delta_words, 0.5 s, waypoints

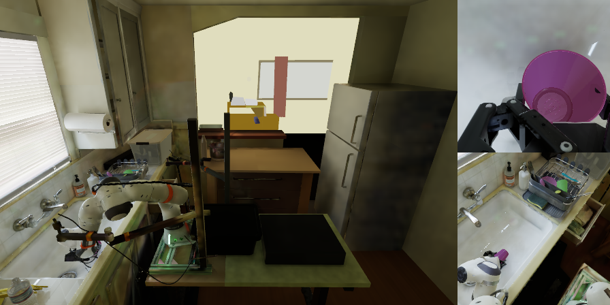R -892 1145 1177, -1 82 57, -100 0 -1, 73. Camera 1177, 0 37 93, 100 0 0

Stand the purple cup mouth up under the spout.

R right 1 up 34 tipnear 21 cw 1 tipleft 3 close 40
